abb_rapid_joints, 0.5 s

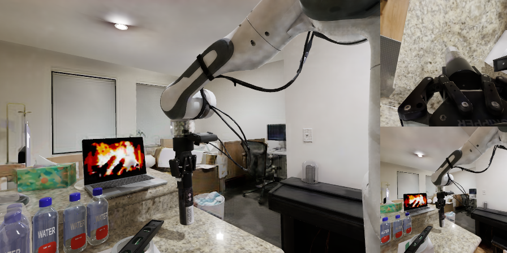R joints 5 -3 -10 -124 -1 120 -17, 516 -42 188, -2 -1 -100, -24 97 0, 51. Camera 39 399 377, 71 -70 2, -70 -71 -2
MoveAbsJ [5.2,-3.4,-9.7,-124.4,-0.7,119.8,-17.1], vmax, fine, tool0;
g_MoveTo 51.2;

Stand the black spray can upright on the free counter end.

MoveAbsJ [4.9,0.1,-10.1,-127.2,0.7,127.4,-18.3], vmax, fine, tool0;
g_MoveTo 11.2;
